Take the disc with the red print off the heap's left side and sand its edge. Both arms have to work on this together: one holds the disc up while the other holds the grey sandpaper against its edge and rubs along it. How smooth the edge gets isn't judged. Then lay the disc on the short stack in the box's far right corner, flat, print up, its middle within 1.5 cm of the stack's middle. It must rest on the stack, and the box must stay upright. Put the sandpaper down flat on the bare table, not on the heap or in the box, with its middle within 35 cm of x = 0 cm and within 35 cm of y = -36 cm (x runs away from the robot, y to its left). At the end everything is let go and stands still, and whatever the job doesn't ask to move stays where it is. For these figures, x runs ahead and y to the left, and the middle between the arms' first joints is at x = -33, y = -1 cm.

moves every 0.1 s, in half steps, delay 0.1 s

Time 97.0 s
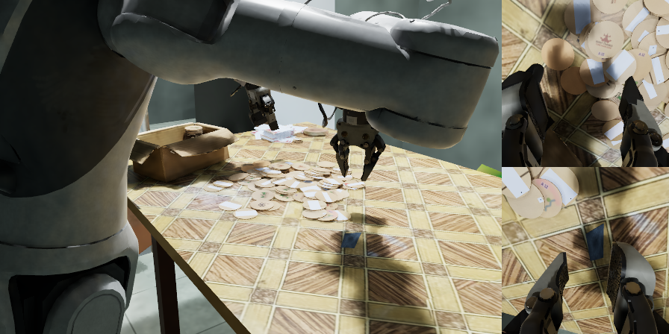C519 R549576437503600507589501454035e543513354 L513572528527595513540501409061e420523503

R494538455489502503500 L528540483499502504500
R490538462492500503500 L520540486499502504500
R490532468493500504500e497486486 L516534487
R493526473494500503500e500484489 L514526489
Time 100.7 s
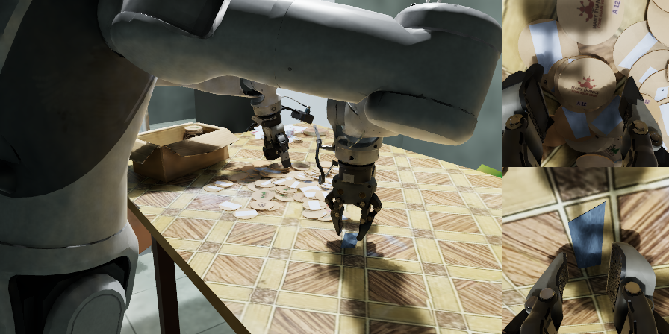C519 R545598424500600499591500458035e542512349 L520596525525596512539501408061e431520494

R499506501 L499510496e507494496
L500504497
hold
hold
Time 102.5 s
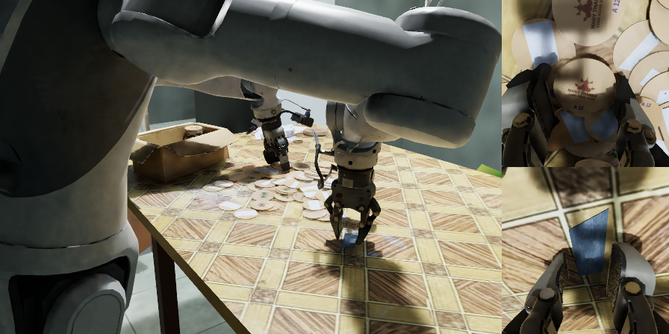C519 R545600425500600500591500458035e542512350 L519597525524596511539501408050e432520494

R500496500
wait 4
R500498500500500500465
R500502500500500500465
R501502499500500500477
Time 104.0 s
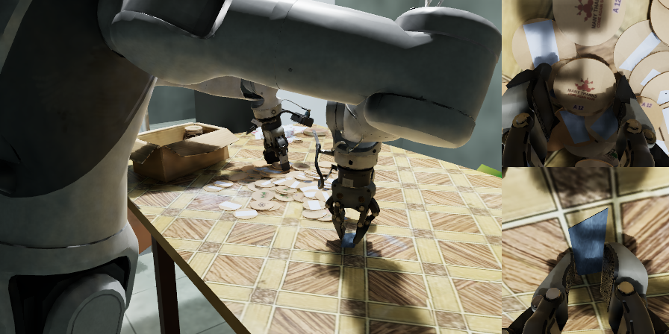C519 R545600425500600500591500458023e542512349 L520597525525596511539501408050e431519495

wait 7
R500456500 L500464500
R500412500 L500428500
R506428506 L503442506
R506472506 L501476507
L497500503
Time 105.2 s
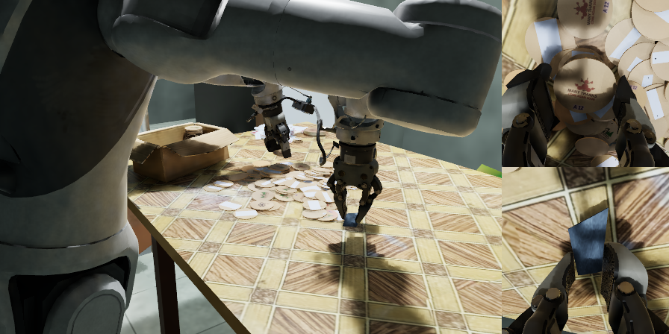C519 R545589425500600499591500458023e542510348 L520588525525596511538501408050e429518498

L497500503
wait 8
R496492518503500506490 L500496492500506494490
R492482537507498513490 L500492483500512489490
R492472559510498518490 L501490473500516483490
R492470568510498521490 L504488467500518480490
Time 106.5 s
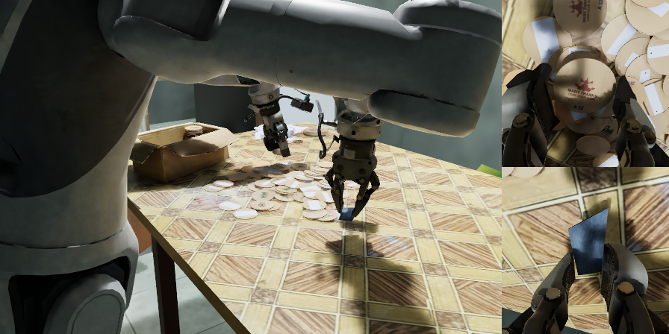C519 R543586430491600502591509459023e543511351 L520586522532594510533499405050e424521501

R493474564510498518490 L503490472500516483490
R492474562510498518490 L501490470500516483490
R490470567511498520490 L504486467500518480490
R492472562511498517490e513494541 L501488470500516483490
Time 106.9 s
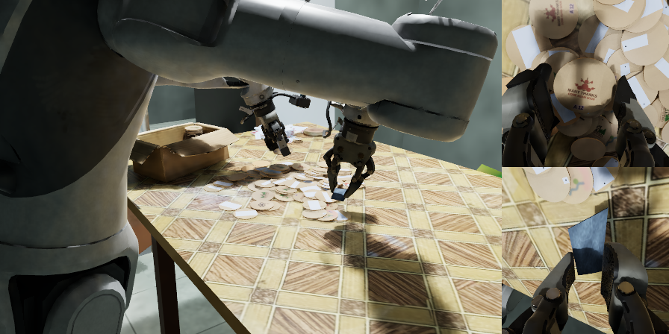C519 R541580442477597509589525461023e545513359 L521584517545589506521496402050e415525505

R492472562510498518490e513490544 L500488472500516483490
R493470566511498520490 L503486469500518480490
R493474561510498518490 L501488473500516483490
R489474559510498518490 L501488473500516483490
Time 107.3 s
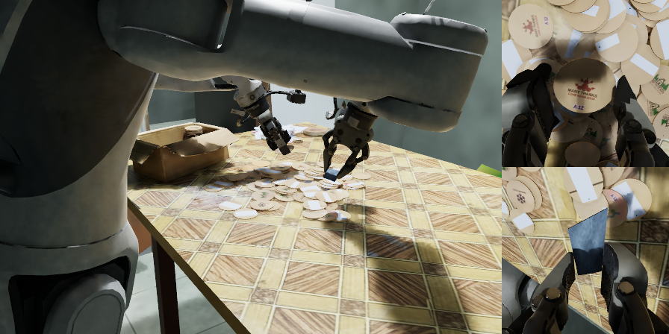C519 R539575454464592515585539464023e547513367 L521581511555583500509494401050e408529507

R488470567510496521490 L503486469500518480490
R490474561509496517490e506488551 L501488473500516483490
R490474561510498518490e506484551 L500488475500516483490
R492470565510498518490 L503484472501518479490
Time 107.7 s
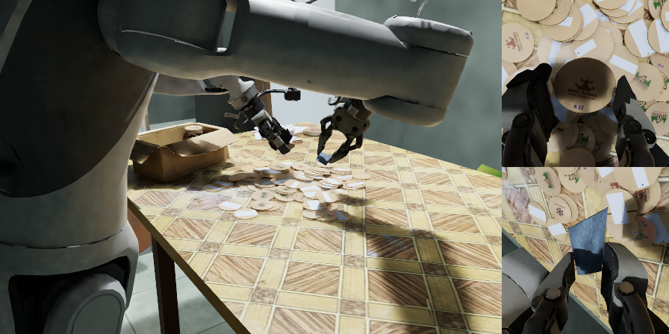C519 R537570464452586519580552468023e547513376 L521579507564577494498494400050e403531508

R495474559509500517490 L500488475503514483490
R487474561509498520490 L498490473501514484490
R488470567510498521490e495490562 L501486467500518480490
R487474561510498518490e495484559 L501490473500516483490
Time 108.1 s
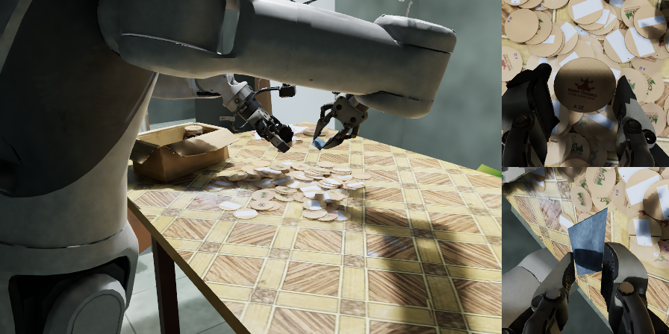C519 R534563477438575524570566473023e547512387 L522575500573566486484496401050e398533508

R486490551506498511490 L500492477500514486490
R479502544504498510490 L500490477501514487490
R473504538504498510490 L500492480501512487490
R477506531503498508490 L500494483500510489490
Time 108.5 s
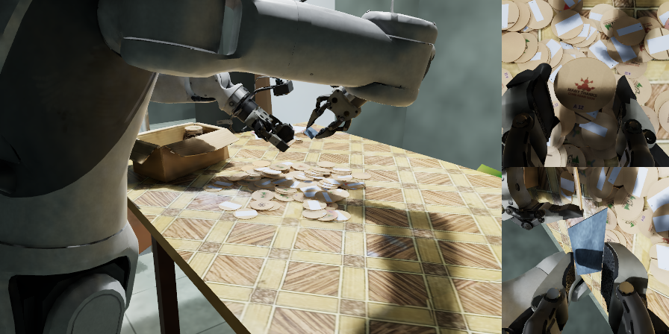C519 R531562485433569526565572477023e545511395 L522573497578559479475499403050e395534508

R486504523503500506490e496490521 L499496487500506494490
R486508514e500486511 L500498489501506496490
R492514506 L500496489500506494490
R489512506 L500498492500504494490
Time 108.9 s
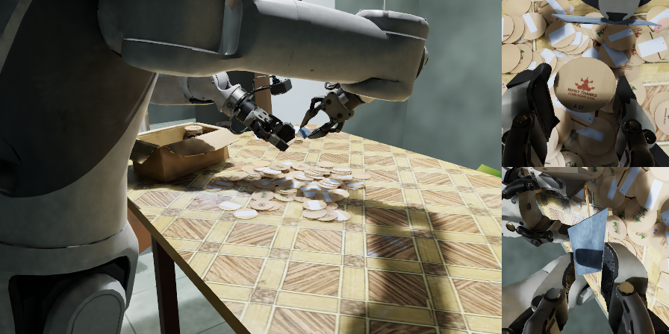C519 R529563488431567527563574477023e545511398 L522572494579556476471500404050e394534508

R487510507 L499498493501504496490
R486514506 L500496489501506496490
R486514506e500490506 L501498490499504496490
R489510503e500484506 L500500494
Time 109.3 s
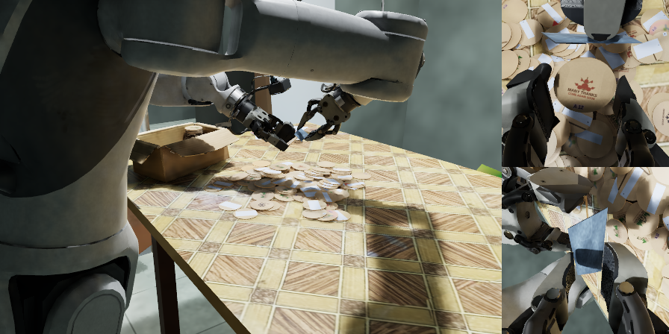C519 R526565489431566528562575477023e545511398 L522572493580554474469501405050e393535508

R496504501
hold
hold
hold
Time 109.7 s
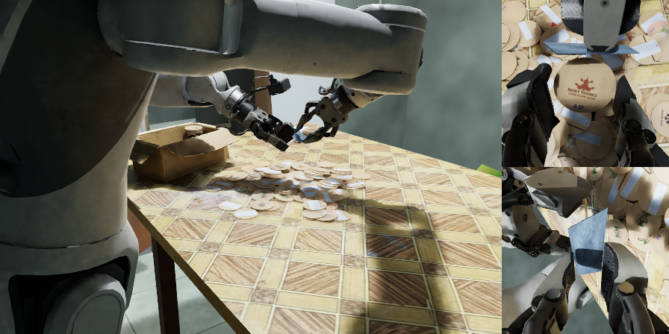C519 R526565490431567527563574478023e545509399 L522572493580553473468500405050e393535508

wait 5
R499502501
R497504503
R496506501
R496506501
R494506500
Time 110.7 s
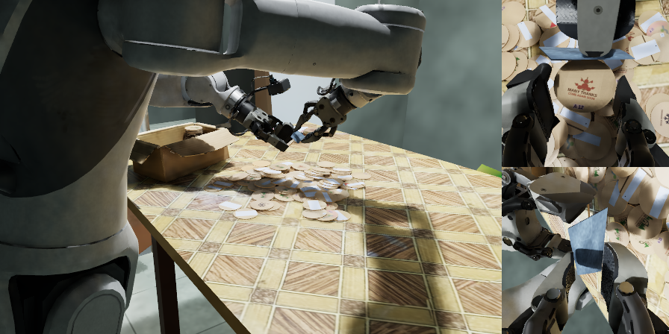C519 R525566490431567528563574478023e545509399 L522572493580553473468500405050e393535508

R494506500e501486504
R494508500e501484504
R496506499
R500500500
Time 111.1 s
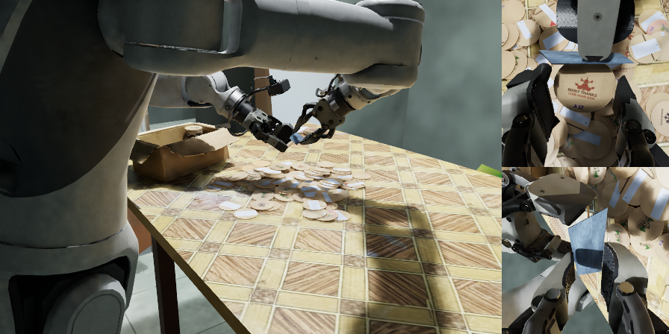C519 R525566491431567528563574478023e545507399 L522573493580554473468500405050e393535508

hold
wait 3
R497502494500502500490
R494502489
R494502486503502500490
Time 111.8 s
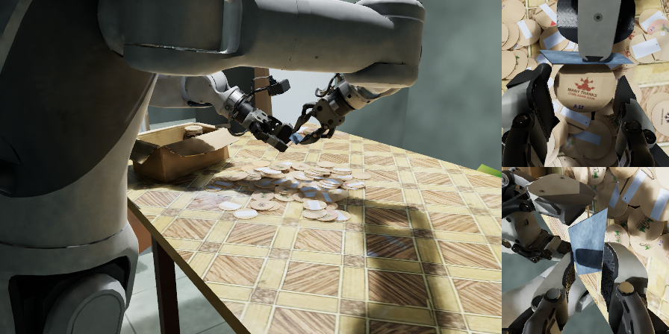C519 R524566490431567528563574477023e545507399 L522572493580554473468500405050e393535508

R496502487
R501500499
R506502511501502499490
R507502518
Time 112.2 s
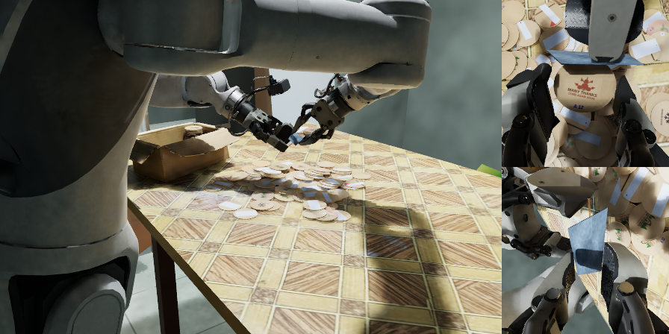C519 R524566490432567530563574478023e546507397 L522572493580553474468500405050e393535508

R507500521501504499490e496490518
R499502507e501488501
R494502492501502499490
R489502480503502500490
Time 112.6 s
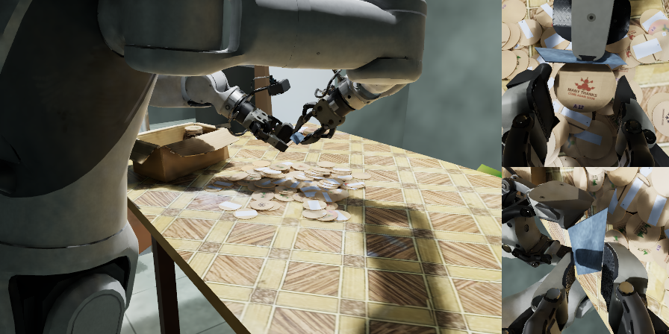C519 R525566492433567532563574477023e546506398 L522572493580554474469500405050e393535508

R487504476
R496502490
R500504508500502500490
R503504517
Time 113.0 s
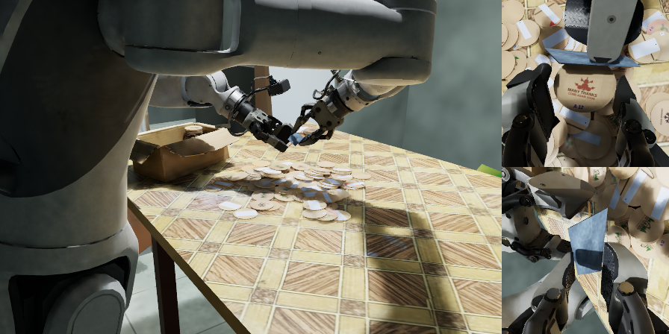C519 R524566490433567533563574478023e547505394 L522572493580554473468500405050e393535508

R506502520503502500490
R500502506
R493500490503502500490 L500498497
R489502480
